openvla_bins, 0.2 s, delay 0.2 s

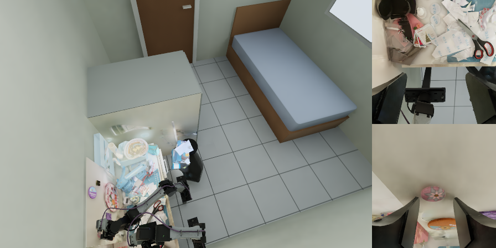R -505 658 1080, -94 34 7, -21 -72 66, 50. L -204 673 1071, -46 58 67, -26 -81 52, 87. Camera 1583, 0 -52 -85

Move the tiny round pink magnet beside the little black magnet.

128 128 127 129 129 128 147 128 128 128 128 128 128 255
